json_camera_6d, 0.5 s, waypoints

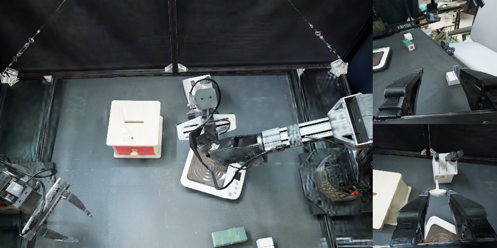R 36 -36 913, -16 -48 86, 98 -17 8, 28. L -253 251 783, 86 51 2, -46 79 -40, 54. Camera 972, 0 -45 -89
{"right": {"position": [0.036, -0.036, 0.913], "rotation": [-0.113, -0.860, -0.497, 0.981, -0.174, 0.079], "gripper": 0.028}, "left": {"position": [-0.253, 0.251, 0.783], "rotation": [0.222, -0.336, -0.915, -0.458, 0.793, -0.402], "gripper": 0.054}}

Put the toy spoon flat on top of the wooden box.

{"right": {"position": [-0.091, -0.003, 0.888], "rotation": [-0.051, -0.639, -0.767, 0.980, -0.179, 0.084], "gripper": 0.000}, "left": {"position": [-0.253, 0.251, 0.783], "rotation": [0.223, -0.336, -0.915, -0.458, 0.793, -0.402], "gripper": 0.054}}
